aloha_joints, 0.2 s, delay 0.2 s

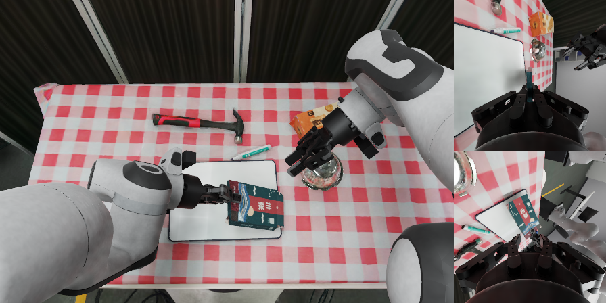R joints 1 20 -11 -114 41 88 37, 462 -165 194, -43 71 -56, -76 5 65, 46. L joints -13 8 -5 -146 -89 130 17, 401 -26 123, 2 -82 -58, -5 -58 82, 7. Camera 194 -18 897, 39 1 -92, -1 -100 -1
[-0.227, 0.140, -0.085, -2.552, -1.558, 2.272, 0.289, 0.09, 0.019, 0.356, -0.199, -1.994, 0.724, 1.536, 0.653, 0.54]

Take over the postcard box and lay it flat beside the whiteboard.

[-0.151, 0.331, -0.043, -2.177, -1.085, 1.844, 0.471, 0.00, -0.016, 0.447, -0.207, -1.887, 0.765, 1.391, 0.765, 0.54]
